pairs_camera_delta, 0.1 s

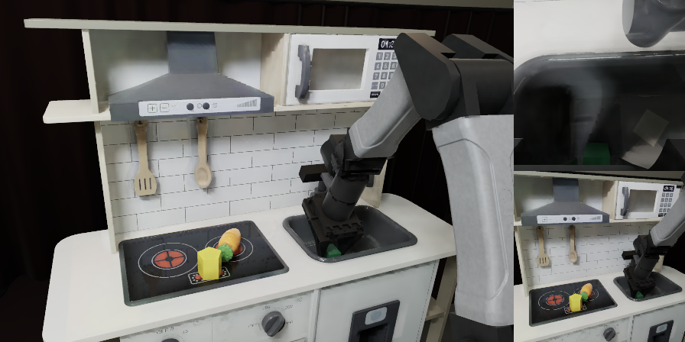R 152 170 790, -16 69 70, 95 -9 31, 44. Camera 412, 3 -93 -37

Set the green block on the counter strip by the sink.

position x=+0 y=-1 z=+1 rotation rx=+0.4 ry=+0.0 rz=+0.1 grip=-34
